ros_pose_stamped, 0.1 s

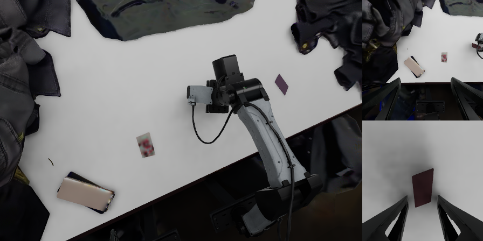R 447 -202 13, 0 0 -100, 93 -35 0, 57. L 275 219 308, 48 1 -88, 3 -100 0, 98. Camera 493 36 701, -12 -16 -98, -32 -93 19
right_pose: {position: {x: 0.4471, y: -0.2018, z: 0.0130}, orientation: {x: -0.823, y: -0.568, z: 0.000, w: 0.000}}
right_gripper: {position: 0.0571}
left_pose: {position: {x: 0.2751, y: 0.2189, z: 0.3077}, orientation: {x: -0.968, y: -0.017, z: -0.249, w: 0.003}}
left_gripper: {position: 0.0982}

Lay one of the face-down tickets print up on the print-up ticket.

right_pose: {position: {x: 0.4474, y: -0.2010, z: 0.0090}, orientation: {x: -0.823, y: -0.568, z: 0.005, w: -0.001}}
right_gripper: {position: 0.0479}
